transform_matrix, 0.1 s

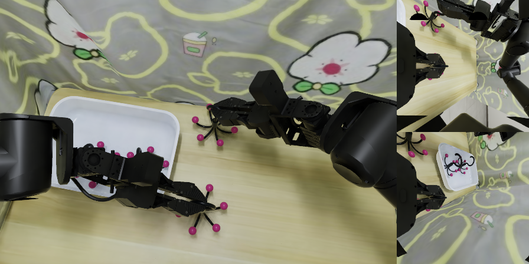R 465 5 145, 29 71 -64, 93 -37 0, 8. L 239 23 153, -3 -77 -64, -100 4 -1, 8. Camera 157 10 772, 36 5 -93, 14 -99 0
right matrix: 0.237 0.927 0.289 0.465 0.597 -0.374 0.710 0.005 0.766 0.004 -0.643 0.145; gripper: 0.008
left matrix: -0.032 -0.999 -0.026 0.239 -0.640 0.041 -0.767 0.023 0.767 -0.008 -0.641 0.153; gripper: 0.008

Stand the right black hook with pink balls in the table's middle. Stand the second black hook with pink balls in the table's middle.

right matrix: 0.242 0.928 0.284 0.464 0.599 -0.374 0.708 0.004 0.763 -0.001 -0.646 0.133; gripper: 0.000
left matrix: -0.023 -0.999 -0.030 0.238 -0.642 0.038 -0.766 0.024 0.767 0.002 -0.642 0.135; gripper: 0.000
